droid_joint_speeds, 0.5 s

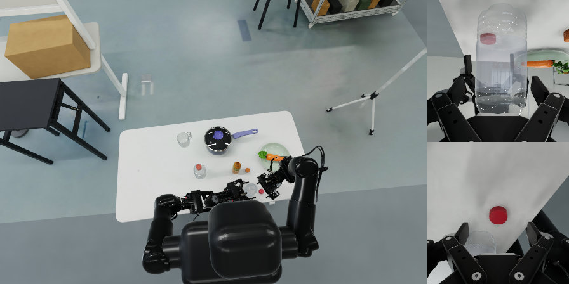R joints 95 -18 -77 88 -128 -22 10, 252 -254 35, -12 26 -96, -91 -42 0, 86. L joints -45 -5 4 -74 125 -3 9, 252 -182 86, 22 -86 -47, 97 25 0, 87. Camera 46 40 1272, 40 -3 -92, -9 -100 -1

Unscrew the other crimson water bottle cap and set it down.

[0.53, -0.24, -0.04, 0.36, 0.18, -0.12, 0.20, 0.00, -0.36, 0.60, 0.02, -0.68, 0.00, -0.29, -0.19, 0.00]
